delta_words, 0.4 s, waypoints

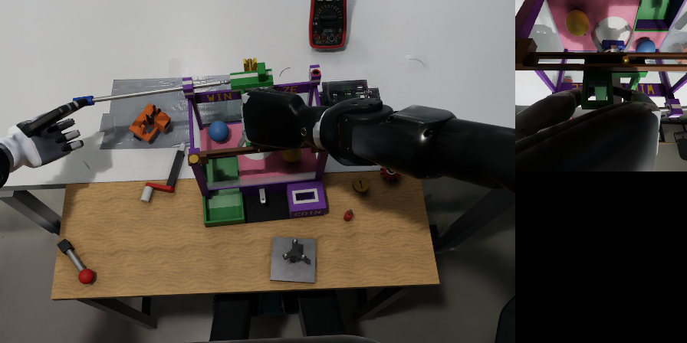R -1 676 385, -4 81 58, -100 1 -9, 15, tips -6 92 167, -6 133 176, -16 97 119, -34 98 119, -51 98 109. L -310 688 434, 83 -5 56, -26 85 46, 16, tips -14 98 168, -14 142 176, 1 103 122, 22 107 121, 38 110 118. Camera 872, -3 92 40, 100 3 0

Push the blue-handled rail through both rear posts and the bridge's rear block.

R right 0 tipaway 0 close 15t500500500i500500500m500500500r500500500 L right 5 up 5 away 2 tipnear 5 cw 2 tipleft 4 close 16t500499500i500500500m500500500
